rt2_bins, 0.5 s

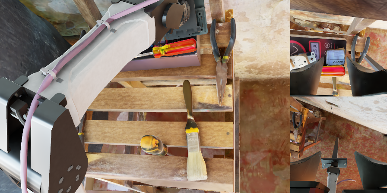R 271 -349 315, 44 0 -90, -1 -100 -1, 87. L 367 13 84, 52 -12 -85, -24 -97 -1, 57. Camera 6 12 685, 37 19 -91, -25 -92 -29

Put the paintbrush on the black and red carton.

0 128 128 128 128 128 128 0 127 128 148 129 129 128 90
